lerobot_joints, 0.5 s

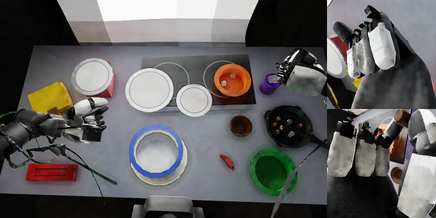R joints -63 -60 115 132 -85 97, 565 -377 207, 60 -2 -80, -5 -100 -1, 12, tips 44 91 64, 46 52 70, 26 75 5, 39 74 -10, 51 73 -28. L joints 34 -41 61 -20 39 -74, 440 212 144, 81 -56 -16, -13 9 -99, 23, tips 19 -96 76, 19 -47 77, 18 -73 13, 35 -73 3, 51 -72 -7. Camera 150 -8 870, 36 4 -93, 2 -100 -4
{"right_j1.pos": -62.5, "right_j2.pos": -59.5, "right_j3.pos": 114.8, "right_j4.pos": 132.1, "right_j5.pos": -84.7, "right_j6.pos": 96.6, "right_grip.pos": 12, "right_thumb_x.pos": 44.2, "right_thumb_y.pos": 90.7, "right_thumb_z.pos": 64.2, "right_index_x.pos": 45.8, "right_index_y.pos": 52.0, "right_index_z.pos": 69.7, "right_middle_x.pos": 25.7, "right_middle_y.pos": 74.6, "right_middle_z.pos": 4.9, "right_ring_x.pos": 39.1, "right_ring_y.pos": 74.2, "right_ring_z.pos": -9.8, "right_little_x.pos": 51.5, "right_little_y.pos": 73.0, "right_little_z.pos": -27.9, "left_j1.pos": 34.0, "left_j2.pos": -41.3, "left_j3.pos": 60.6, "left_j4.pos": -20.5, "left_j5.pos": 39.3, "left_j6.pos": -73.7, "left_grip.pos": 24, "left_thumb_x.pos": 19.3, "left_thumb_y.pos": -96.3, "left_thumb_z.pos": 76.2, "left_index_x.pos": 19.4, "left_index_y.pos": -47.0, "left_index_z.pos": 76.9, "left_middle_x.pos": 17.6, "left_middle_y.pos": -73.0, "left_middle_z.pos": 13.3, "left_ring_x.pos": 34.6, "left_ring_y.pos": -72.6, "left_ring_z.pos": 2.8, "left_little_x.pos": 51.2, "left_little_y.pos": -71.7, "left_little_z.pos": -7.2}

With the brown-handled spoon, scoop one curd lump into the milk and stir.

{"right_j1.pos": -28.0, "right_j2.pos": -46.4, "right_j3.pos": 91.6, "right_j4.pos": 98.5, "right_j5.pos": -63.7, "right_j6.pos": 111.7, "right_grip.pos": 0, "right_thumb_x.pos": 44.2, "right_thumb_y.pos": 90.8, "right_thumb_z.pos": 64.2, "right_index_x.pos": 45.8, "right_index_y.pos": 52.0, "right_index_z.pos": 69.7, "right_middle_x.pos": 25.7, "right_middle_y.pos": 74.6, "right_middle_z.pos": 4.9, "right_ring_x.pos": 39.1, "right_ring_y.pos": 74.2, "right_ring_z.pos": -9.8, "right_little_x.pos": 51.4, "right_little_y.pos": 73.0, "right_little_z.pos": -27.9, "left_j1.pos": 34.0, "left_j2.pos": -41.3, "left_j3.pos": 60.6, "left_j4.pos": -20.5, "left_j5.pos": 39.3, "left_j6.pos": -73.7, "left_grip.pos": 30, "left_thumb_x.pos": 19.3, "left_thumb_y.pos": -96.2, "left_thumb_z.pos": 76.2, "left_index_x.pos": 19.4, "left_index_y.pos": -47.8, "left_index_z.pos": 76.6, "left_middle_x.pos": 17.5, "left_middle_y.pos": -73.0, "left_middle_z.pos": 13.2, "left_ring_x.pos": 34.6, "left_ring_y.pos": -72.6, "left_ring_z.pos": 2.8, "left_little_x.pos": 51.3, "left_little_y.pos": -71.7, "left_little_z.pos": -7.1}
